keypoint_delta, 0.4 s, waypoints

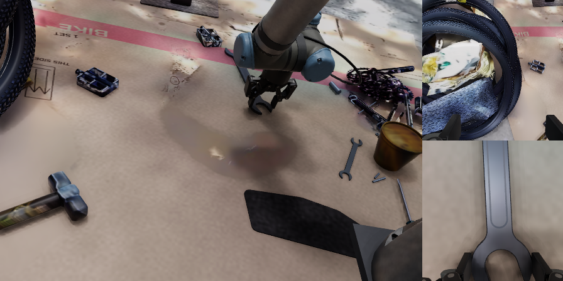R 291 684 965, -3 99 15, 98 0 18, 66. L -483 -40 621, 2 88 48, 100 0 -4, 87. Camera 708, 14 66 74, 98 -20 0

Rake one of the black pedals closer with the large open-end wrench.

R498502527540500507461500491 L500500500504500500495500500
